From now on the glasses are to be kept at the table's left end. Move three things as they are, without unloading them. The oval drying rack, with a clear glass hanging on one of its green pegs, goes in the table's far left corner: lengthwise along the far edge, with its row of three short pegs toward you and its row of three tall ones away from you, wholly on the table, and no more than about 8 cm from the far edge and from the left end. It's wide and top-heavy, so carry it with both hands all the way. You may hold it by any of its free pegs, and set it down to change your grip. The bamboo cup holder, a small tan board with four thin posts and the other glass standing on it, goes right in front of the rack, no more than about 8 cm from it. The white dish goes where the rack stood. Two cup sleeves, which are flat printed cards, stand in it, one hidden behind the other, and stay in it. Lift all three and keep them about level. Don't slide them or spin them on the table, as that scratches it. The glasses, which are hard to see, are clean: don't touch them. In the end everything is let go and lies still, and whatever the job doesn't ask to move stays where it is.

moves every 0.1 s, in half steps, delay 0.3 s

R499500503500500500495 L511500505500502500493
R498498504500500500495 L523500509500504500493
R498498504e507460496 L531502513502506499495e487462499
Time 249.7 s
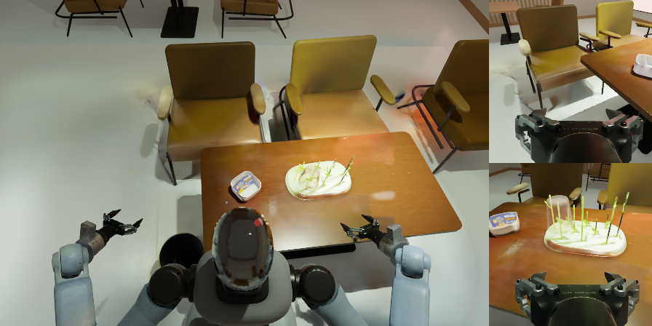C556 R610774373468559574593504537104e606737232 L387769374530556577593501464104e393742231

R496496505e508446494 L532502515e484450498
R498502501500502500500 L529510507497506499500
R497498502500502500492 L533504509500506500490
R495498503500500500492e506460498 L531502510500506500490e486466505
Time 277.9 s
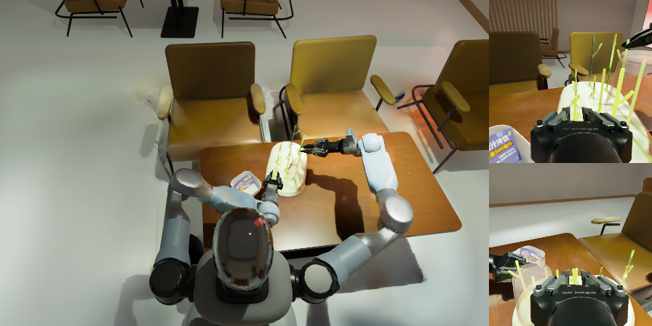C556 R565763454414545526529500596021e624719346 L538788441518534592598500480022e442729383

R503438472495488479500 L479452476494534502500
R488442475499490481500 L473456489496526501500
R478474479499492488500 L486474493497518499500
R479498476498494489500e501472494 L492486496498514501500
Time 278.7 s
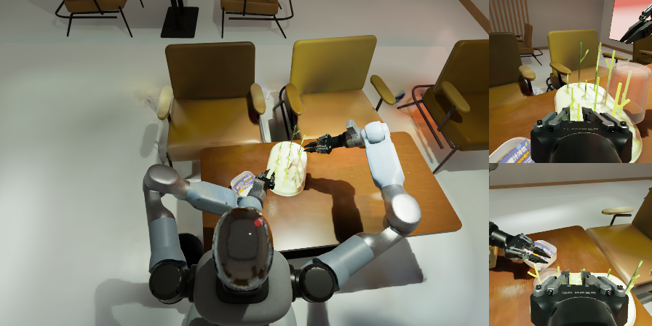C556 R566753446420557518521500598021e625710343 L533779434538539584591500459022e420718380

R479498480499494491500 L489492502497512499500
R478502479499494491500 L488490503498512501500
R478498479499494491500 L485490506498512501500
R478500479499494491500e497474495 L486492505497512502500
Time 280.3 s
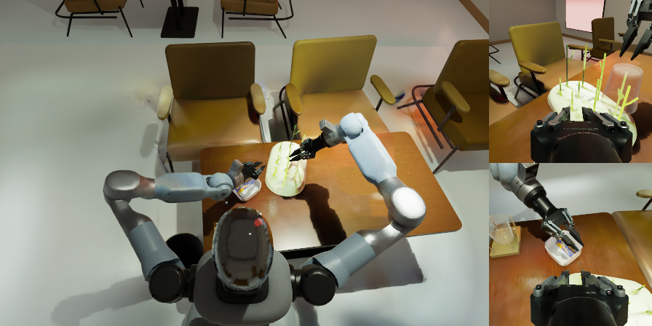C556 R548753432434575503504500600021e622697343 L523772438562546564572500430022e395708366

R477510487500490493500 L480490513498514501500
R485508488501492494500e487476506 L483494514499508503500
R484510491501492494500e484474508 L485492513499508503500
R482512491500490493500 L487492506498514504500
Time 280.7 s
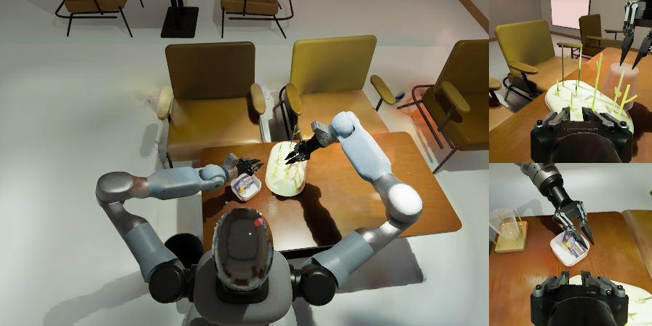C556 R544754429437578498497500600021e620695345 L521770440567547557565500424022e391705363

R476514490500488493500 L478488517499514503500
R478514489501486494500 L478488517499514503500
R481514489501488494500 L480492516498512504500
R479518490501488494500e477480516 L481488515499514503500
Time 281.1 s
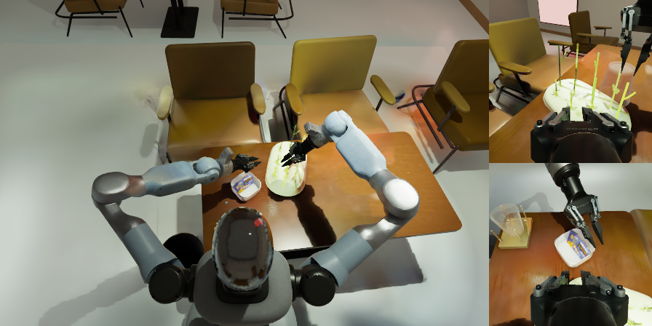C556 R539757427441580494489500599021e617691348 L518768441572549549557500418022e389703361

R477518491501486494500e474476518 L481486515499514503500
R480518492500486493500 L478488517498514504500
R479516495501486494500 L480486516499516506500
R486514497502490496500 L484490516501512504500
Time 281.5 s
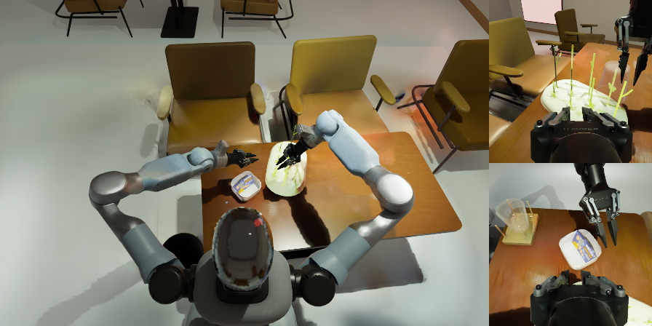C556 R535759425444582489480499598021e613689351 L515765443576551540547500412022e388701360

R485516496502490496500 L486490515499512503500
R482518495502488496500e472482516 L486490512499514503500
R477522494501486494500e467480520 L482486517499516503500
R484522494501486494500 L484484516499516503500
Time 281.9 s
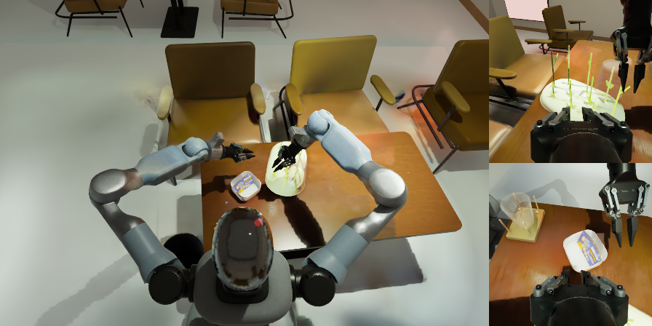C556 R531762423448584485472500596021e609687354 L511762445578553533539500408022e389699360

R489514498502490496500 L485490517501510504500
R489518498502490496500 L487490513501512504500
R485520496502488496500e471486515 L490490510499516503500
R481524493501486494500e466484518 L487488516499516503500
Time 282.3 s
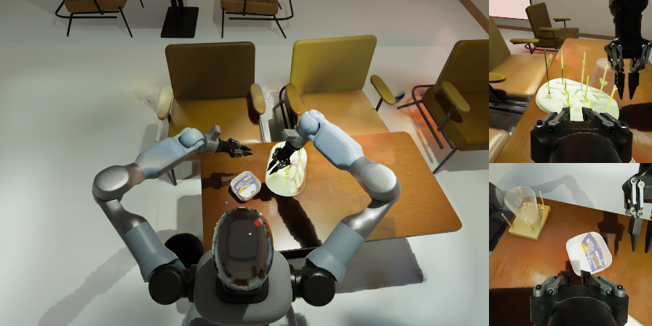C556 R526766422452586481462499593021e604684358 L508760447581555522527500404022e392698362

R488524496503486493500 L484490516501514504500
R490516500502490496500 L487494513501510504500
R491520497501490497500 L491496511499512503500
R491522497502490496500 L493496507499514503500
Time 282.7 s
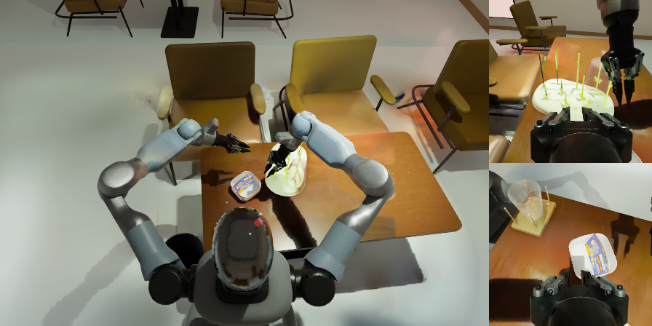C556 R523770420456587478455500589021e599683361 L507757448582556514517500401022e396696364

R491522497502490496500e473486511 L492500510501512504500
R491520497503490498500e472482509 L493502507499510503500
R493518497502492496500 L494500506499510503500e517510515
R495516496501492497500 L494502506499508503500
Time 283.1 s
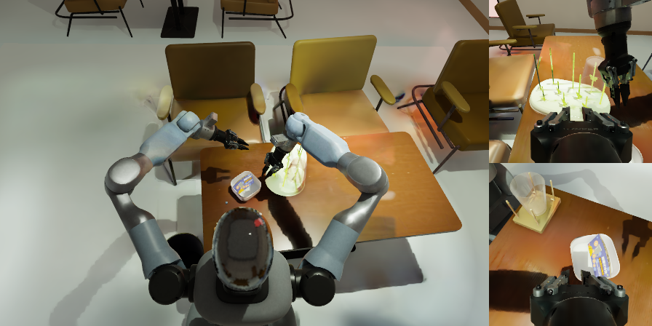C556 R521774420460589476447500585021e595683364 L505755450581558505506500400022e401696368

R496514498501492497500 L499498506500506500500
R499514498 L499500503501508502500
R497512499502496499500e485488503 L500504500501508502500
R497512499502494499500e482486502 L503504501
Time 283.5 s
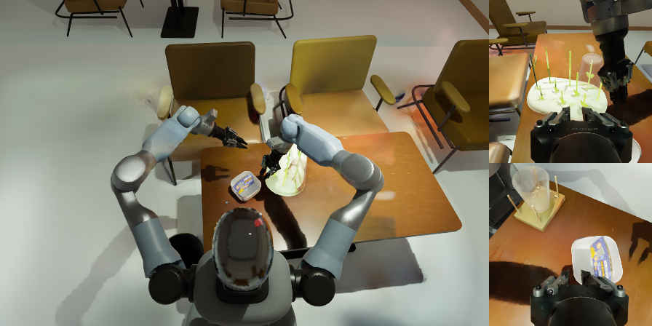C556 R519777419463590474442500581021e591681366 L503754451580560500499500400022e404697370

R499510498502494496500 L500506500498504501500
R500510500 L502504499498506501500
R500510500502496499500 L501504502499506503500
R501510497 L500504500501506502500
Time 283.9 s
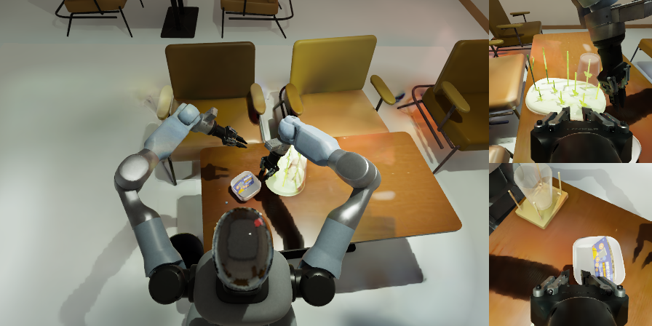C556 R518779418465590474439500579021e589680367 L503754451580560497496501400022e406697371

R499512498502496499500 L500502500500506500500
R499512498e482488502 L500504500498506501500
R498512497501496497500e478486503 L500504500499506503500
R502510499501496497500 L500502500501506502500
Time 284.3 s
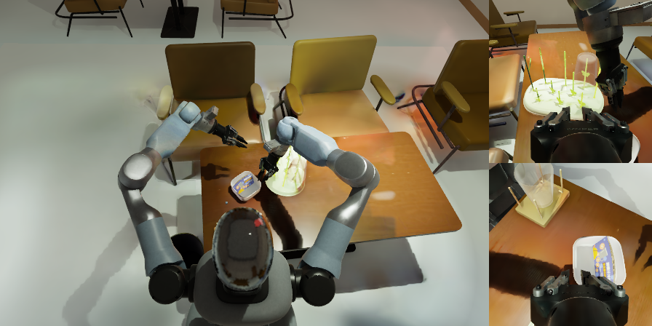C556 R518781418466590474438499578021e588680367 L503754451579561494492501400022e409698373

R500508500502496499500 L500502500498506501500
R503512501502496499500 L500504500498506501500
R502508499
R502506499e488494501
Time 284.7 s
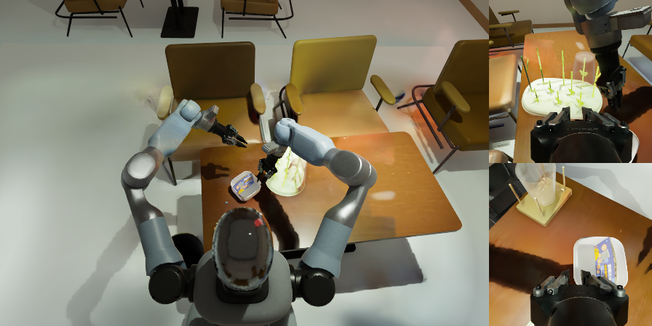C556 R517783418468591473435499576021e585679368 L503754451579561491488501401022e411698374

Re488492501 L501502497
L502502496
L501502497
hold
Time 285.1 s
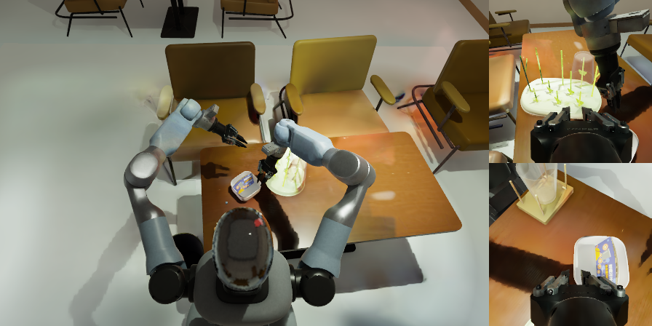C556 R517784418468591473434499575021e584679368 L503754451578561490487501401022e413699375

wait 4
R495510496
R490520492
R489528488
R489530488499502498500
R489528488
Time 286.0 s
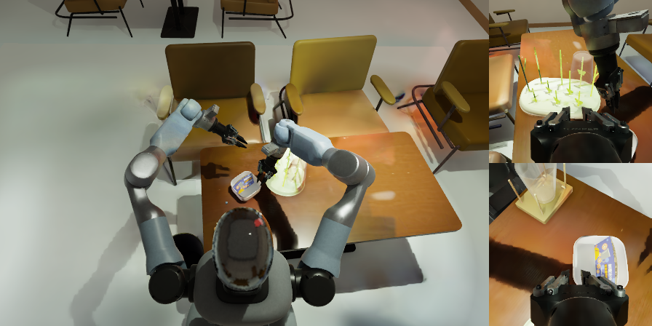C556 R517785418468591474434499575021e583678368 L503754451578561489486500401022e413699375

R493520490
R494520492
R496522493500502500500
R494524492
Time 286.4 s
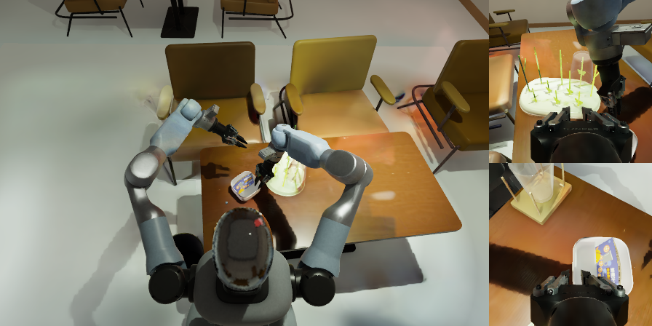C556 R514790416468591474435499576021e582679369 L503754451578561489486500401022e413699375

R496520491
R496518493
R496516493
R496516493
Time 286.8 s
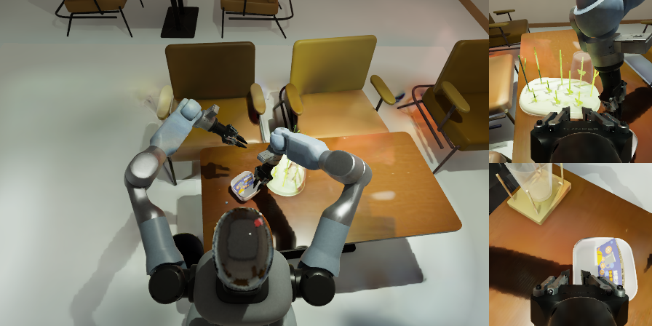C556 R513794415468591475435499576021e582680370 L503754451578561489486500401022e413699375

R498514494
R498514494
R498514497
R498510497499502498500
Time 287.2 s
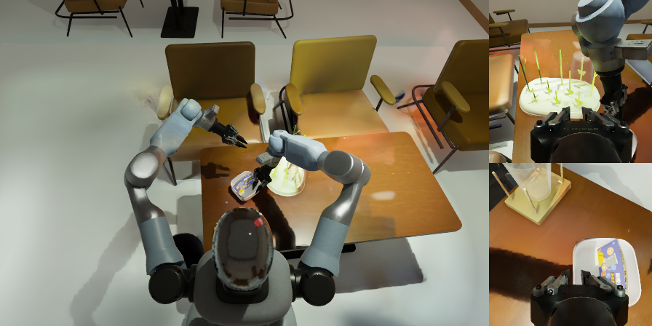C556 R512796414468591475435499576021e581681371 L503754451578561489486500401022e413699375

R499510496
R498510497
R497512495
R497512495
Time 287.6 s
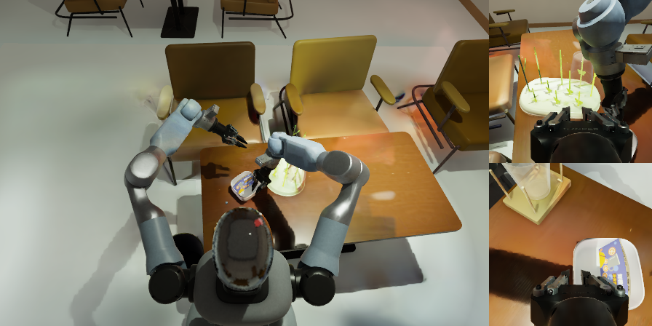C556 R511798413468591475436499577021e581682371 L503754451578561489486500401022e413699375

R499512496
R499512496
R499512496
R497512495
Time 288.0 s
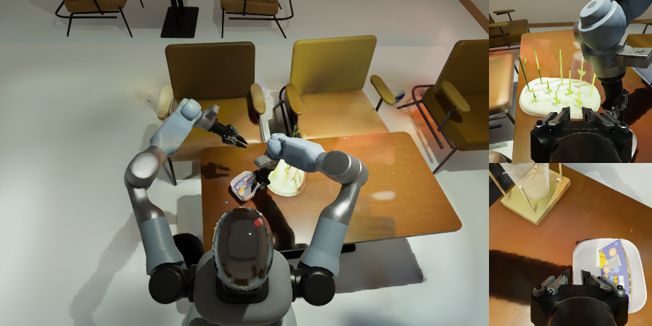C556 R510800413468591475436499577021e580682371 L503754451578561489486500401022e413699375

R499510496
R501506497498500501479e507510503
R502504499498500501479e508510502
R501502502500500500486
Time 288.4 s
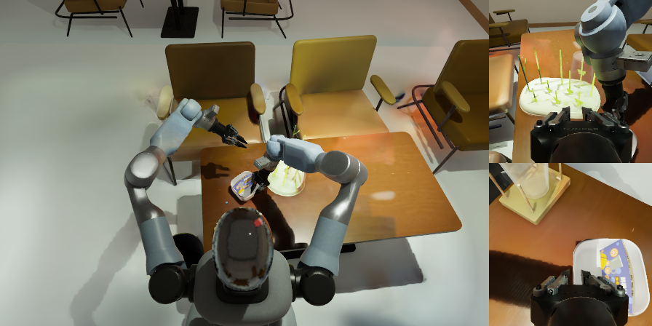C556 R510801412468591475436499577021e580683372 L503754451578561489486500401022e413699375

hold
R502504499
R502504499
R502504499
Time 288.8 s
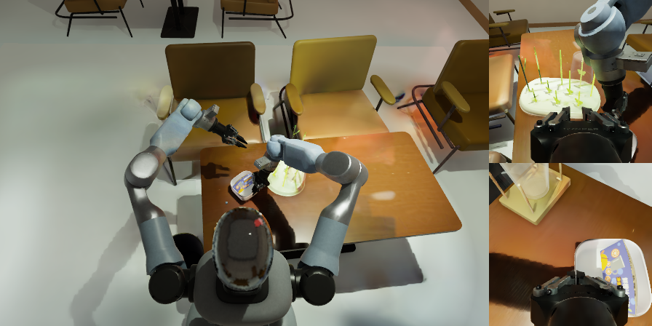C556 R510801412467591474436499577003e581684372 L503754451578561489486500401022e413699375

R502504499
R502504499
R503504498
R503504498
R502504499
R502504499
R503504498
R502492499
R502482499500500500498
R502464499502500503498
R500452500505500504498
R497444502506500506498
R493446500506500506498
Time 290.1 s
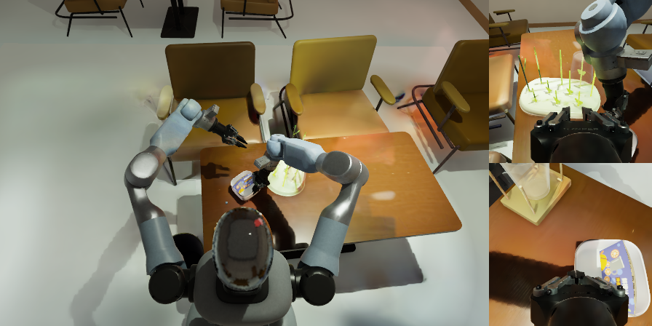C556 R510800412468591474436499577002e581682371 L503754451578561489486500401022e413699375

R497468499
R496484501
R497496499
R498496501
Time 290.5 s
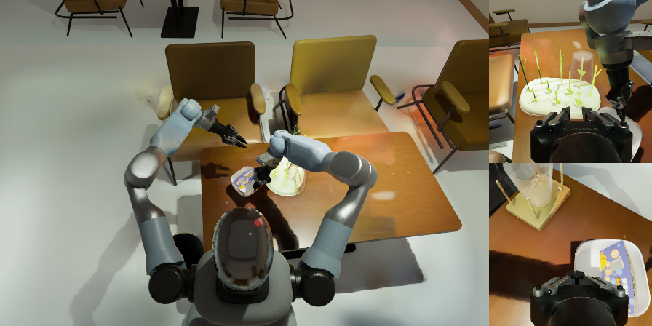C556 R510791412466591478436494577002e585678367 L503754451578561489486500401022e413699375

R498496501
R498496501
R497496499
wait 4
R506498491
R514498481500502500498
R518500476499504498498
R515502480
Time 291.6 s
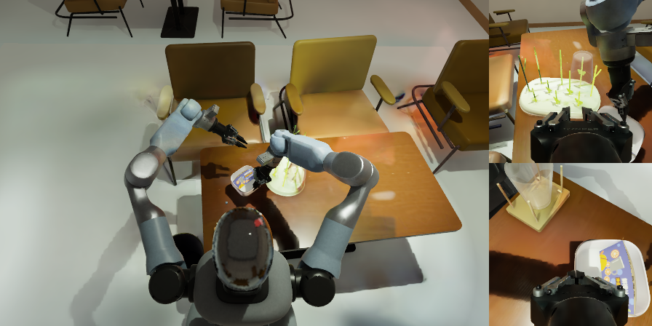C556 R510789412465591478436494577002e586677366 L503754451578561489486500401022e413699375

R514502481500502500498
R518502480
R521500474500504500498
R519500475
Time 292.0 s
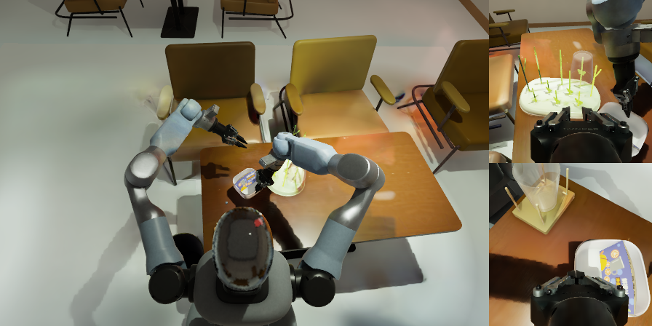C556 R513789408465591478438494578002e589676363 L503754451578561489486500401022e413699375

R519500475499504498498
R519502475
R515500480
R517502482500504500498
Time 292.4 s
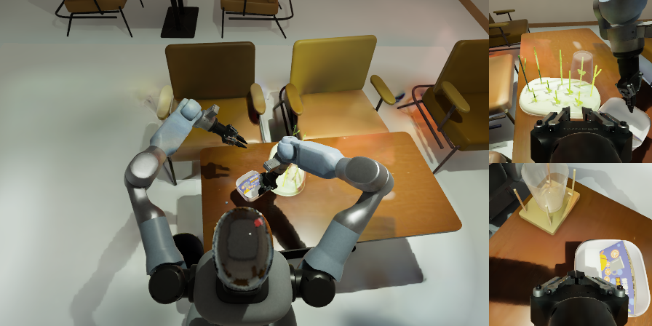C556 R516789404464591479439494579002e593675360 L503754451578561489486500401022e413699375

R518502480
R523502477500504500498
R522500475
R523500477502504499498
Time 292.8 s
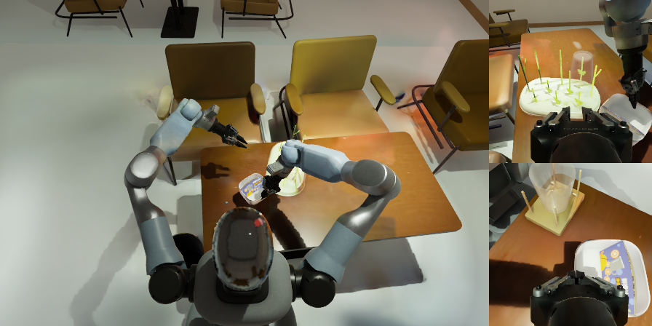C556 R519788399463591480442494581002e598673356 L503754451578561489486500401022e413699375

R520500477502504499498
R520500477499504498498e530508477
R517502482e525510483
R515500483500502500498
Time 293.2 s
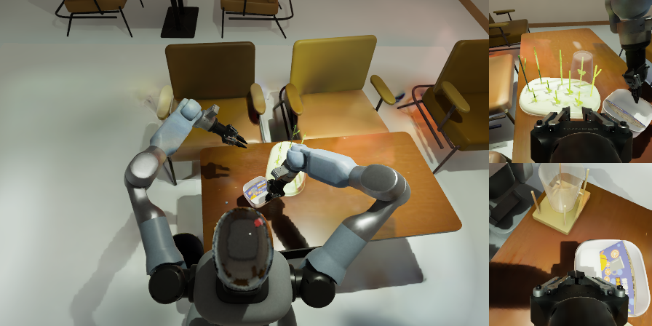C556 R524788395463591482444494583002e603673351 L503754451578561489486500401022e413699375

R520500479500504500498
R523500480
R523502480500504500498
R524502482500506500498
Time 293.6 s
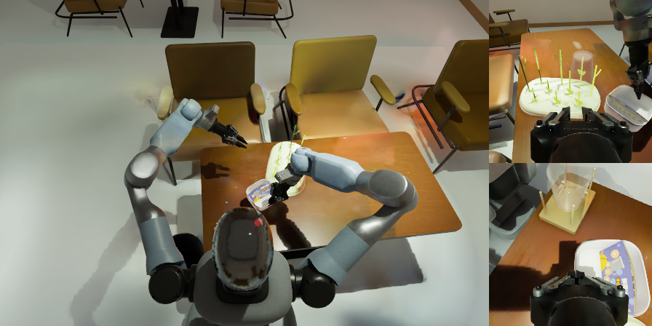C556 R527788391463591482446494584002e608674347 L503754451578561489486500401022e413699375

R525502480
R524500479500504500498
R519500482
R519502485500504500498
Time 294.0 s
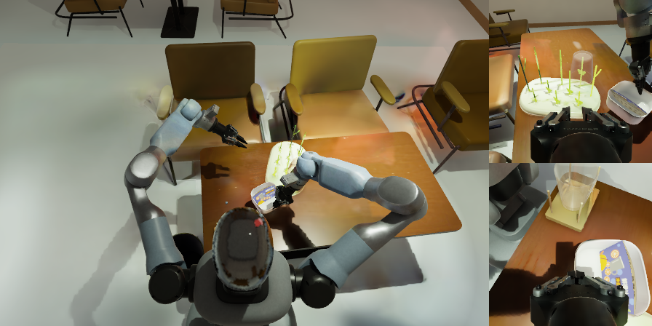C556 R532788388462591483449494586002e612675341 L503754451578561489486500401022e413699375

R524502486
R528500484499504498498
R526500485499506498498
R526500485
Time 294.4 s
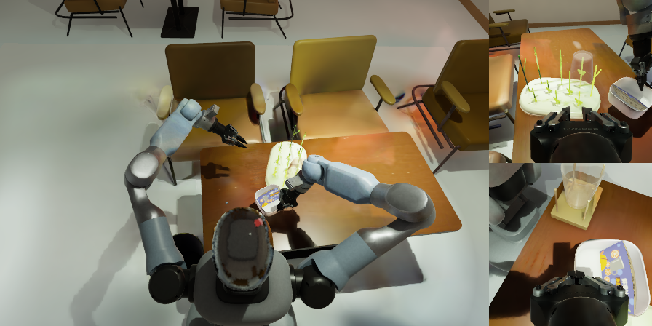C556 R535788385461591484451494587002e616675337 L503754451578561489486500401022e413699375

R528502484500504500498
R528500484502506499498e527522462
R520502487
R518500488500504500498
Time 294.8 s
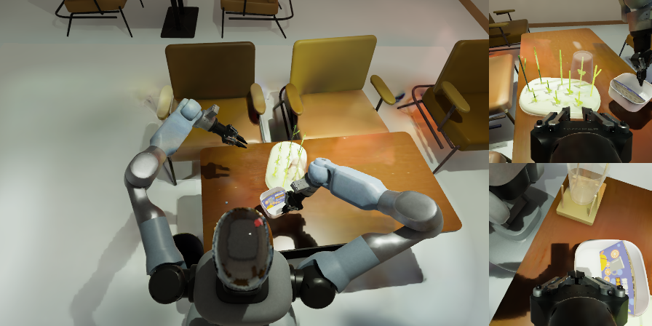C556 R540787382461591485454495589002e620677331 L503754451578561489486500401022e413699375

R527500489
R530502491500506500498
R529502493500506500498
R529502490500506500498
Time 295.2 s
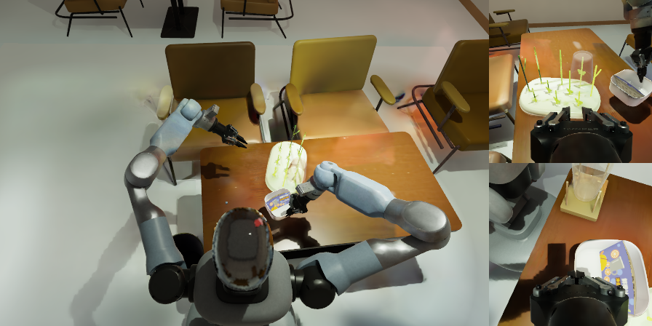C556 R546787379461591487457494590002e625681324 L503754451578561489486500401022e413699375

R528500491
R528500491500506500498
R523500494
R523502494500504500498
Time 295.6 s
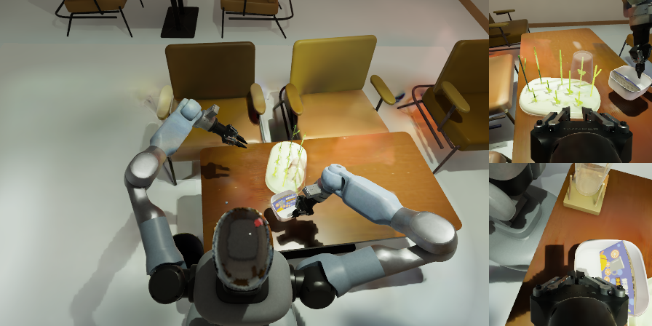C556 R551787377460591489461494592002e629685317 L503754451578561489486500401022e413699375

R527502496500506500498
R529502497500506500498
R530500499500506500498
R532500500500508500498
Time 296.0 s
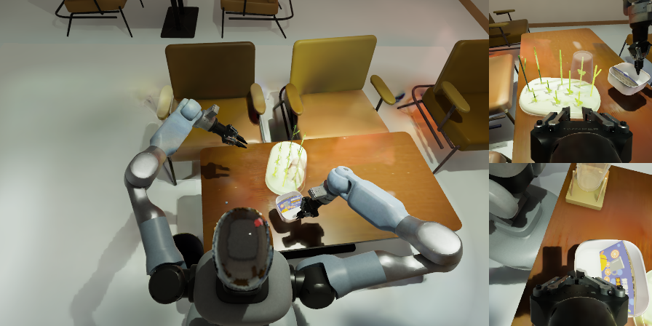C556 R556787376460591490464494593002e632689311 L503754451578561489486500401022e413699375

R533500502500508500498
R532500500500506500498
R526500502502506499498
R525500505502506499498e499490484
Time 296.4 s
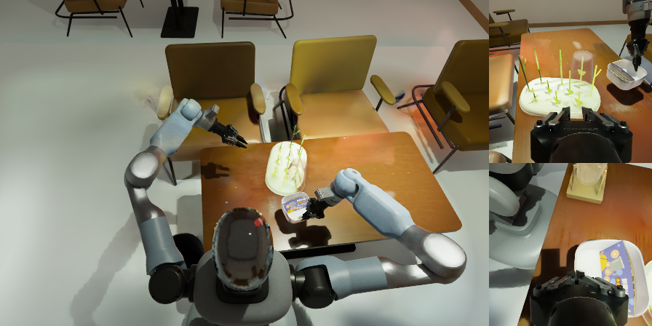C556 R562787375459591491468494594002e635695305 L503754451578561489486500401022e413699375

R528500505500506500498e495474489
R535502505499508498498
R533502506500508500498
R532500508500508500498
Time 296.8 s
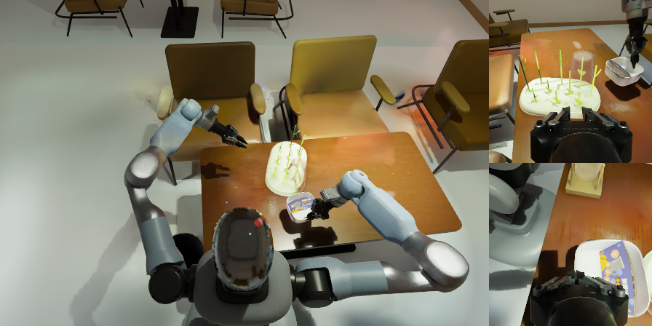C556 R567787375459591493471494596002e636699301 L503754451578561489486500401022e413699375

R533502506500508500498e488462493
R533502506499506498498e488454496
R531502506501506497498
R526504506500506500498
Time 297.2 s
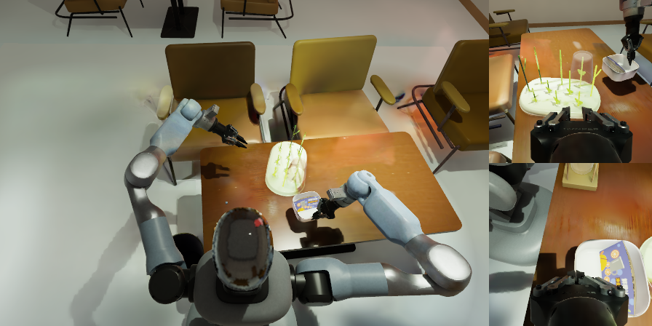C556 R573787376458591495476494597002e635697298 L503754451578561489486500401022e413699375

R528502510500506500498
R532502515499508498498e492480503
R531500513499508498498e491476504
R532502512499508498498
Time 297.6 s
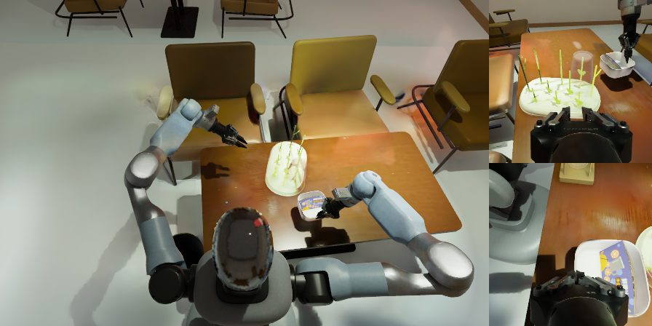C556 R578788377458591497480494598002e634691298 L503754451578561489486500401022e413699375

R531504513500508500498
R532504515500508500498
R525502512
R523502513500506500498e496486508
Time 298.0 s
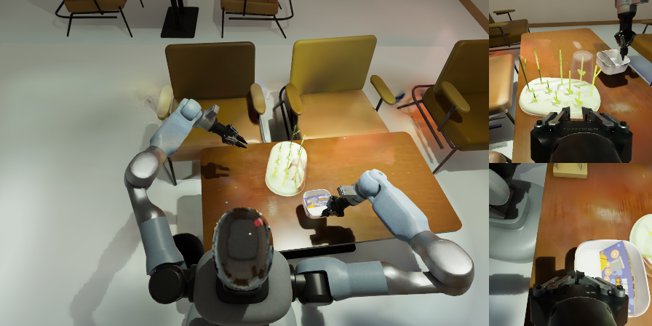C556 R583788380458591498484495599002e633689298 L503754451578561489486500401022e413699375

R523504516500506500498e493484512
R528504520501508497498
R525504522499508498498
R525502522500508500498
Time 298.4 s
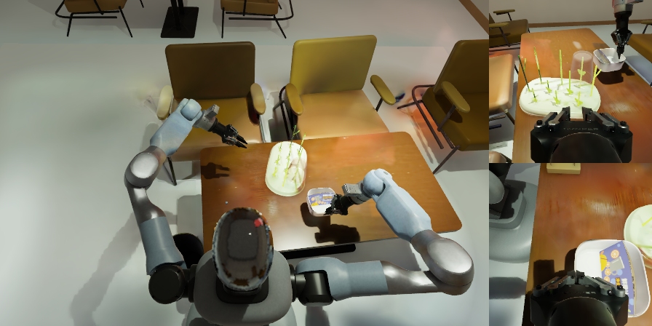C556 R588788382458591500488494599002e633688299 L503754451578561489486500401022e413699375

R525502522500508500498
R526502521500506500498
R521502517500506500498e496490515
R516504520e493486519
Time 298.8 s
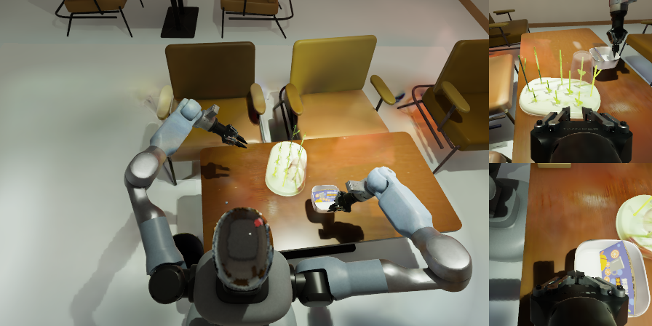C556 R592788387458591503493494600002e633688301 L503754451578561489486500401022e413699375

R516504523499506498498
R515504529499506498498
R516504530499506498498
R515504529500506500498
